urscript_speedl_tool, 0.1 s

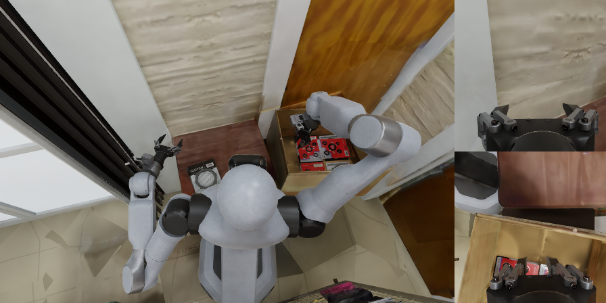R 314 1015 548, -5 100 -1, -25 0 97, 33. L -278 1010 597, 29 29 91, 96 -3 -29, 90. Camera 1165, -2 89 45, 100 2 0

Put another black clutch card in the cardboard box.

speedl(in_tool([0.143, 0.025, 0.021, 0.04, 0.16, -0.14]), a=5) # right
rq_move(158) # right
speedl(in_tool([0.000, 0.000, 0.000, 0.00, 0.00, 0.00]), a=5) # left
rq_move(0) # left
